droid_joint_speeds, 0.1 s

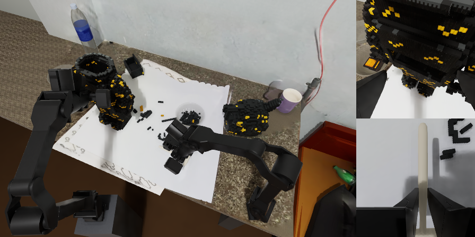R joints 54 97 62 -34 -3 -7, 214 -4 71, 17 32 -93, 88 -48 0, 8. L joints 1 70 73 -43 0 1, 355 316 290, 77 1 -64, 1 -100 -1, 86. Camera -133 -1 861, 56 -1 -83, -1 -100 1

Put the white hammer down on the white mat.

[-0.13, -0.78, -0.93, 0.20, -0.03, -0.04, 0.99, 0.00, 0.00, 0.00, 0.00, 0.00, 0.00, 0.00]
